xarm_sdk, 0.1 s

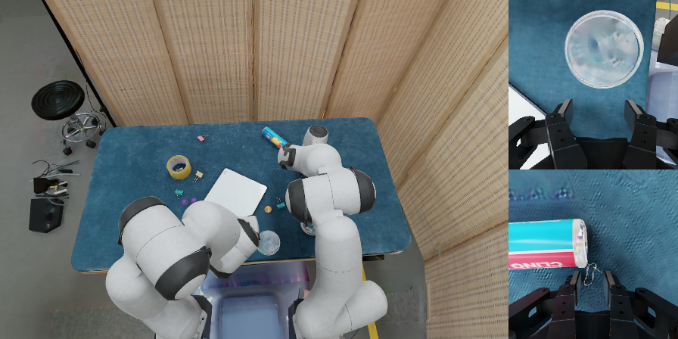R 602 -231 19, 0 1 -100, -74 -67 -1, 26. L 270 12 44, 6 -30 -95, -98 -21 1, 55. Camera -94 -7 1252, 50 1 -87, 3 -100 1
right.set_servo_cartesian([602.2, -230.9, 19.3, -179.7, 0.4, -47.9])
right.set_gripper_position(260)
left.set_servo_cartesian([269.9, 11.6, 43.9, 179.7, -17.9, -77.9])
left.set_gripper_position(552)

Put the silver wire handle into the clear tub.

right.set_servo_cartesian([600.3, -231.8, 19.4, -179.2, 0.1, -47.9])
right.set_gripper_position(2)
left.set_servo_cartesian([270.1, 11.5, 43.9, 179.6, -18.0, -77.9])
left.set_gripper_position(553)
